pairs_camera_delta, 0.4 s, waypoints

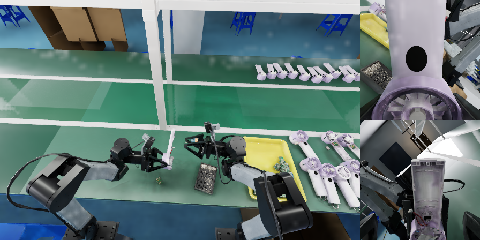R 33 92 679, -98 -18 2, 6 -18 98, 80. L -63 173 713, 99 10 -4, -6 19 -98, 63. Camera 832, 1 -63 -78

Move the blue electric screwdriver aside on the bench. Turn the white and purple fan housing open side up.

R: position x=-57 y=-12 z=+19 rotation rx=+1.5 ry=+0.7 rz=+2.0 grip=+1 | L: position x=+0 y=+0 z=+0 grip=-31
